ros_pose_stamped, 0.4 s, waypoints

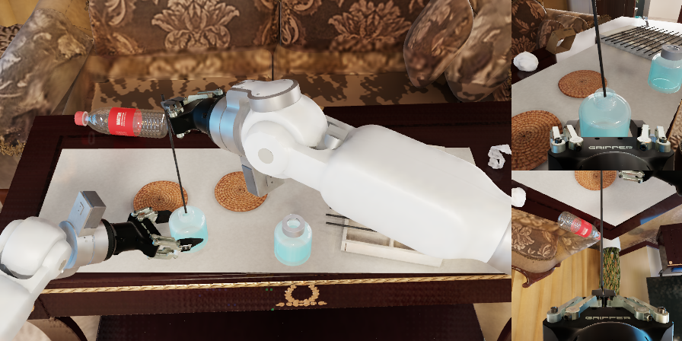R 694 152 317, 69 59 -41, -64 77 3, 2. L 673 143 34, 51 -70 -50, -81 -58 0, 68. Camera 8 -3 886, 69 2 -72, 1 -100 -2
right_pose: {position: {x: 0.6936, y: 0.1523, z: 0.3170}, orientation: {x: -0.276, y: 0.793, z: 0.198, w: 0.506}}
right_gripper: {position: 0.0024}
left_pose: {position: {x: 0.6731, y: 0.1435, z: 0.0342}, orientation: {x: 0.770, y: -0.395, z: 0.447, w: 0.227}}
left_gripper: {position: 0.0680}

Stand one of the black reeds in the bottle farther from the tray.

right_pose: {position: {x: 0.6924, y: 0.1517, z: 0.2943}, orientation: {x: -0.275, y: 0.797, z: 0.198, w: 0.500}}
right_gripper: {position: 0.0000}
left_pose: {position: {x: 0.6731, y: 0.1435, z: 0.0342}, orientation: {x: 0.770, y: -0.395, z: 0.446, w: 0.227}}
left_gripper: {position: 0.0578}
